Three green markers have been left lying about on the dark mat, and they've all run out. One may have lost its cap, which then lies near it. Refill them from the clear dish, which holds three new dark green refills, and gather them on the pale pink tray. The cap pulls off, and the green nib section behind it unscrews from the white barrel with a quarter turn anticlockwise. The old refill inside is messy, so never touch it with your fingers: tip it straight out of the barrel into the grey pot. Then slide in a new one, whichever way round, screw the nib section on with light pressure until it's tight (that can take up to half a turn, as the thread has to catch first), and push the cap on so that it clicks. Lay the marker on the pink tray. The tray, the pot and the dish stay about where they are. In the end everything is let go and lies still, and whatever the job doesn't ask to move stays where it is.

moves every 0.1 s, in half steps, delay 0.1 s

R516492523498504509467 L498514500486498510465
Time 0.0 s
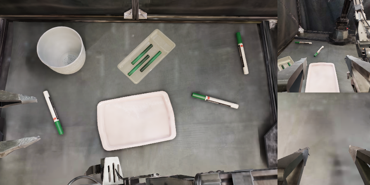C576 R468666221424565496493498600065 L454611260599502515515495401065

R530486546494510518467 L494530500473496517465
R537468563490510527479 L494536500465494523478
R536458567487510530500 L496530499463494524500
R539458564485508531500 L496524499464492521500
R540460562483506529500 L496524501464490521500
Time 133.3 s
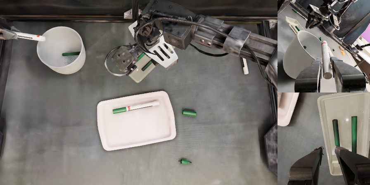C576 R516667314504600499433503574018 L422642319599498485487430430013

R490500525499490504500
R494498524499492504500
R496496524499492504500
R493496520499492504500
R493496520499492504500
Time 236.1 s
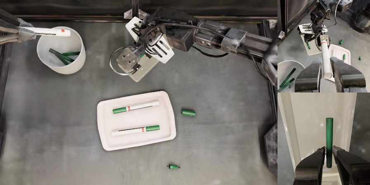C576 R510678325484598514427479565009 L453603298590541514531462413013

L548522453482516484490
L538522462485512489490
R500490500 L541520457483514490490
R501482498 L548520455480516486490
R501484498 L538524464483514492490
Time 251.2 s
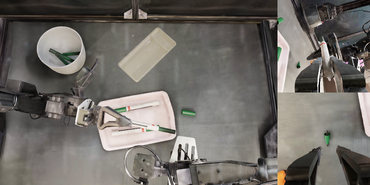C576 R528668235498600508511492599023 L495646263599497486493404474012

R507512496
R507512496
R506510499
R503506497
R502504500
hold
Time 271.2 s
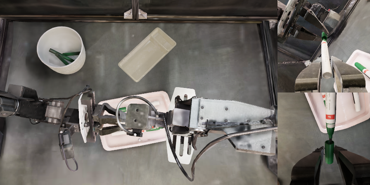C576 R526648259500600508510492599014 L496649265598496481492582444012

R493494496
R495496497
hold
hold
hold
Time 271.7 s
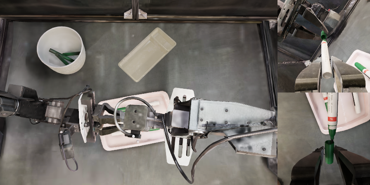C576 R525648258499600508510492599014 L496649265598496481492582444012

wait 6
R499504504
R496506509501500504490
R493506512
R496506509
R500506508
R502506508
R500506508
R500506508
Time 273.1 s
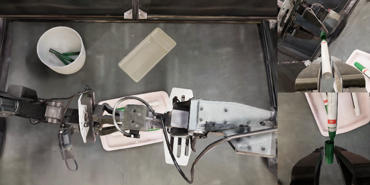C576 R524648259498600508510492599014 L496649265598496481492582443012

R501504506
R501504504
L501500496
hold
R503500497
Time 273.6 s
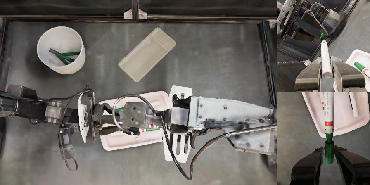C576 R523648260497600508510492599014 L496649265598496481492582443012

R505502497
R503500497
hold
hold
hold
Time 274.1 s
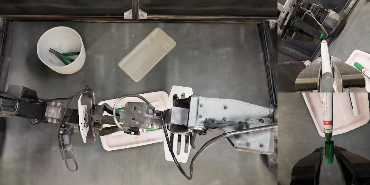C576 R524649260498600508510492599014 L496649265598496481492582443012

hold
R512500499
R524500496
R539504500
R550506504
R550526518
R545544532
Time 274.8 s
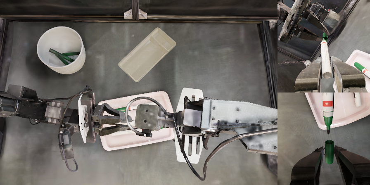C576 R532652260499600508509492599014 L496649265598496481492582443012

R535554543501502504490
R530560546
R526562547501504504490 L498500500459500508490
R528568545 L500500500415502515490
R524570537 L500500500389502520490
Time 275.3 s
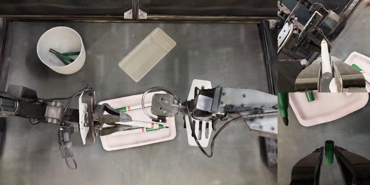C576 R539665269497600509510491599014 L496649264598496481488565425012

R520572530 L498500500388502520490
R513564517 L499498502388500520490
R509554510 L501498504388500522490
R503538505 L500498506388500522490
R502530501 L500500506388500522490
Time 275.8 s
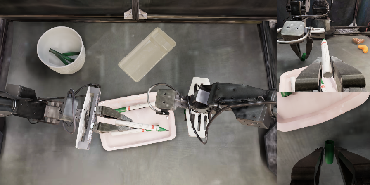C576 R541678273497600509510491599014 L495648261598496483483467407012

R504518501 L500496508389500520490
R502510501 L501496510389500520490
R502506501500502502514 L502494510389498520490
R504506501500502500515 L502496510389500520490
R502474500500502500512 L502496508433500511490
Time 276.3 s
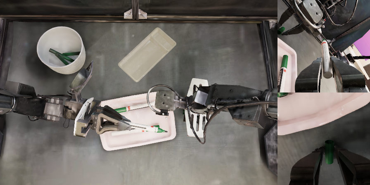C576 R541679274496599510511491599025 L495646261599498484493407465012

R503446495 L502500510476498504490
R490422492 L502500510
R475412492 L502502508
R466412486 L501502506
R458414482500500502500 L503500505
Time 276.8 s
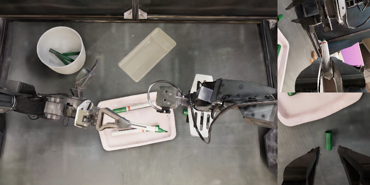C576 R541666272498600509511491599027 L495646262599498485494403475012

R455416478 L501502506
R453416479 L501502506
R455414478500500502500 L501504504
R453414479
R446424474
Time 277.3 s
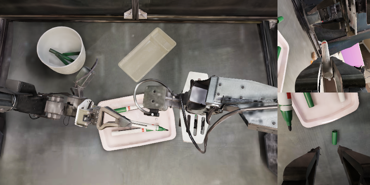C576 R532648267500600508511492599027 L495645263599498485494403475012

R438438468500500500500
R455462476
R455486478
R453498479
R450502475
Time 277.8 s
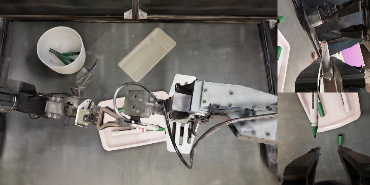C576 R522643262501600508511492599027 L495646263599498485494403475012

R464500480
R476508487
R484514494
R484518496
R488516495
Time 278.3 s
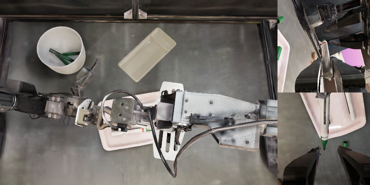C576 R518645261500600508511492599027 L495646263599498485494403475012

R490516494
R494516493
R494516493
R495516495
R495510495
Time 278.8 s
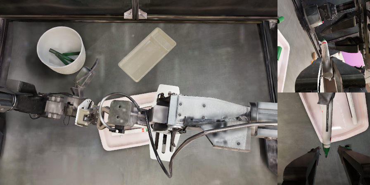C576 R517649260500600508511492599027 L495646263599498485494403474012

R497504495
R499502494
R499502496
R499500496
R497500497
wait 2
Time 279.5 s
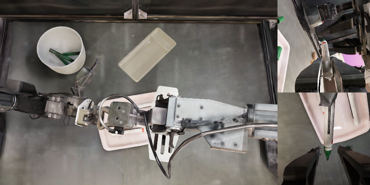C576 R517650260500600508511492599027 L495646263599498485494403474012

hold
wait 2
R500500500500500500472
R500498500500500500472
R500500500500500500485
R500500500500498500492
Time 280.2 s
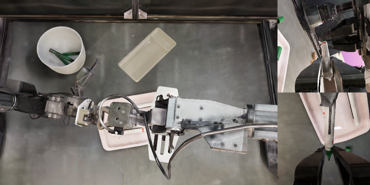C576 R517650260500600508511492599009 L495646263599498485494403474012

R500500500500500500492
R500500500500500500492
R496500501
R490498501
R490496501
R490496501
R490496502 L500498498535500491490
R490494501 L500498498573500486490
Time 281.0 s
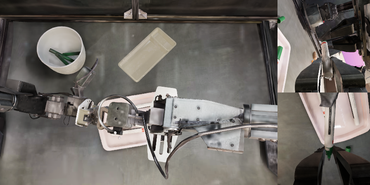C576 R517650260502600508511491599008 L495646263599498485492408461012

R490494501 L499496496592500481490
R489494499 L499496496596500482490
R489494497 L496496493596498482490
R488496495 L496496493598498481490
R488494495 L496498493596498482490
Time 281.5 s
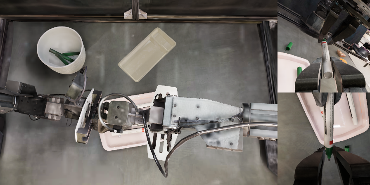C576 R517650261502600509512491599008 L496648263599496484484463408012

R488494495 L496498493596500482490
R488492495 L497498495596500482490
R488492495 L496500493596500482490
R488492495 L498500492594500480490
R488492495 L497504495595498482490
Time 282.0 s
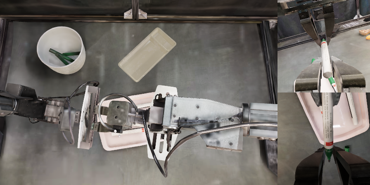C576 R517650261502600509512491599007 L496649264598495482485542411012

R488494495 L497504495557498490490
R488494495 L497504495522500497490
R488492495 L497504495
R488492495 L497502495
R489492497 L497504495
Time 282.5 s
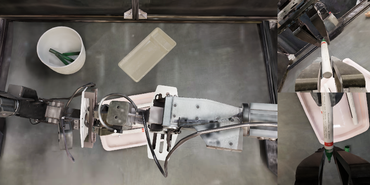C576 R517650261502600509512491599007 L496649264598495481488559420012

R488494495 L497504495
R489494497 L497504495
R488494495 L497504495
R489494497 L497504495
R488494495 L497504495
R488494495 L496504493
R489494497 L497504495
R488494495499498504520 L497504495
R489494497499498504520 L497502495
R491494498499498504515 L497504495
L497504495
R505500503 L497504495
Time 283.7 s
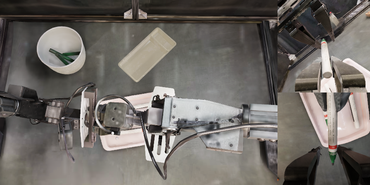C576 R515650259499600508511492599025 L496649264598495482488559420012

R503500503 L497504495
R505500503 L497504495
R519476503 L498504499
R532450504
R551444514 L498502500532500494490
R565454527 L498502500565498490490
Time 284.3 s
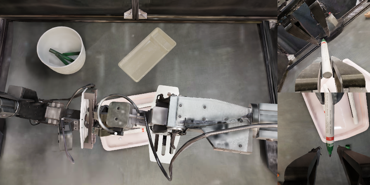C576 R519644259500600508510492599025 L496649263598495481488563423012

R571490536 L500500500585498485490
R569518538 L500500502587498484490
R560548534 L500500500588500482490
R551562529 L500500502588498482490
R545570524 L501500504555498488490
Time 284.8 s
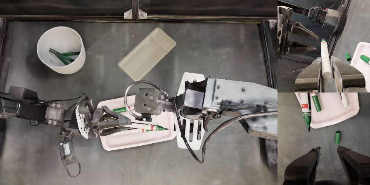C576 R532649267500600508510492599025 L495650264598498480500599486012

R542574520 L501500504522500497490
R540570519 L501498504
R533562516 L501496506
R531554515 L504494507
R523538509 L503496505
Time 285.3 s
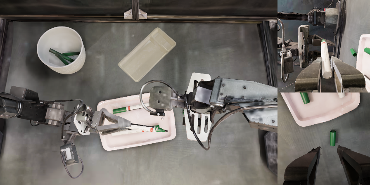C576 R538660271498600509510491599025 L495650264598498479500600491012

R520534507 L502496508
R520534505 L502494508
R520534505 L503494505
R518530506 L502496501
R517528504 L502496501
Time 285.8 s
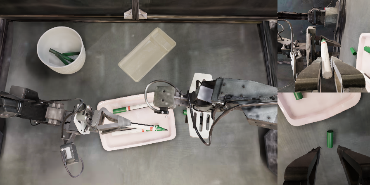C576 R540665272498600509510491599025 L495650265598498480500600491012

R517528504 L502496501
R519528503 L502496500
R517526502
R516520500
R512516499
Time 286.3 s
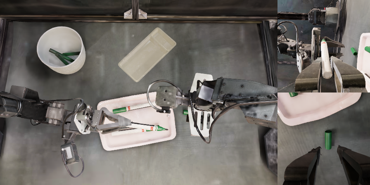C576 R541668273498600509510491599025 L496650265598498480500600491012

R510512499
R510512499
R510512499
R510512499
R508508500
R506506500
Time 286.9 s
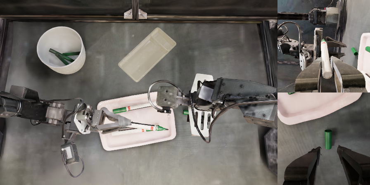C576 R543669273499600508511492599025 L496649265598498480500600491012

R504502499
hold
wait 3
R496522501500498500500
R490544502
R490548502
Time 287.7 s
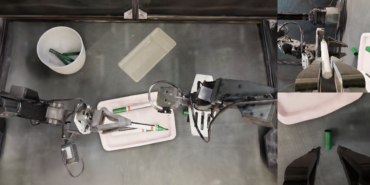C576 R542674273500600508510492599025 L496649265598498480500600492012

R494542501
R498530500
R500520498
R502512500
R500504500
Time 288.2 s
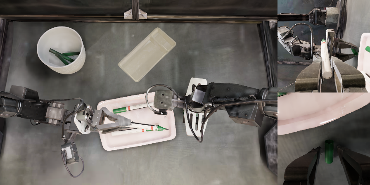C576 R542679274499600508510492599025 L496649265598498480500600492012

R500504498500498500474
R500504498500498500474
R502504501502498500486
R500504502502498500486
R500504500502498500486
R500478498
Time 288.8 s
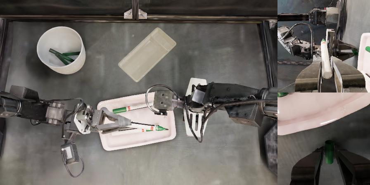C576 R541679273499600508509492599014 L496649265598498480500600492012

R500450498
R493428489
R483418484500500502490
R478420470
R476424461
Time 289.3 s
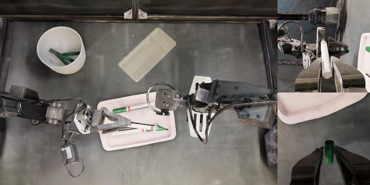C576 R542668271502600507509492599014 L496649265598498480500600492012

R474426455502500501490
R474426453
R474426455502498501490
R472426453
R460438463500498502490
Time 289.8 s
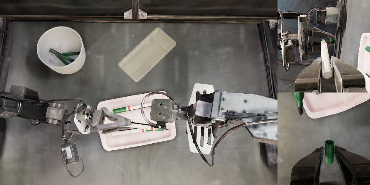C576 R538653261504600508509492599014 L496649265598498480500600492012

R454450472
R456464480
R460478489
R463488493
R467492498
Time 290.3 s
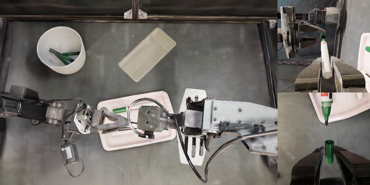C576 R531648258504600507509492599014 L496649265598498480500600492012

R468492498
R472492497
R474492496
R474492496
R476490496
